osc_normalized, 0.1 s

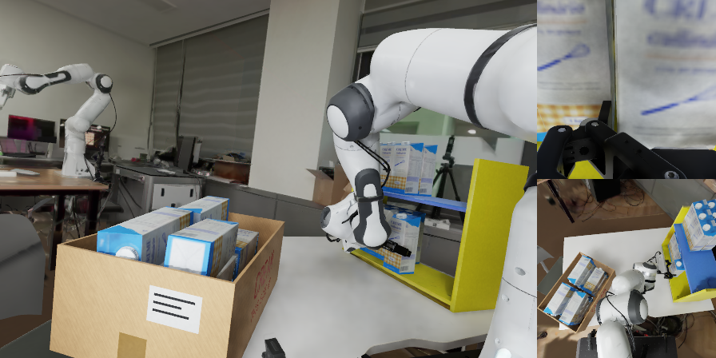R 634 -379 97, 8 -95 -30, -100 -8 0, 87. Camera -176 382 359, 96 -29 -7, -28 -95 12

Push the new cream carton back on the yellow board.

[0.000, 0.000, 0.000, 0.000, 0.000, 0.000, -1.00]
